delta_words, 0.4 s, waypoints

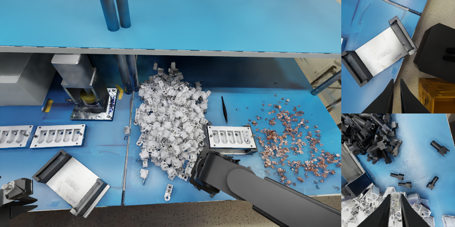R 140 507 103, 9 97 24, -43 25 -86, 15. L -273 420 1, 31 94 14, 41 0 -91, 10. Camera 553, 7 86 51, 100 -8 0

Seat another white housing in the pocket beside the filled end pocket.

R right 4 up 6 tipaway 0 close 10 L right 0 tipaway 0 close 1
